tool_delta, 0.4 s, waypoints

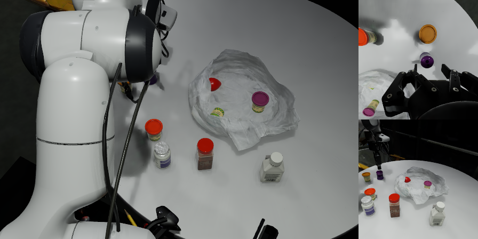R -98 1005 880, 0 100 0, -45 0 89, 69. Camera 1101, 0 83 55, 100 0 0

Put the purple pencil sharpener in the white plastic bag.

R495508548498499502499
